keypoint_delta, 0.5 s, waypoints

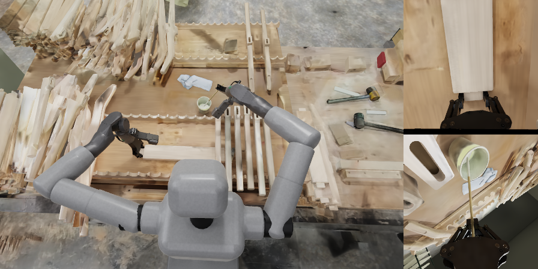R 87 969 825, -29 66 69, -84 -53 15, 6. L -312 1100 532, 17 98 -1, -5 0 -100, 40. Camera 1117, -1 87 50, 100 1 0

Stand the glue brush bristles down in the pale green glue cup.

R495510498494497501504504499 L500500500500500504499500495
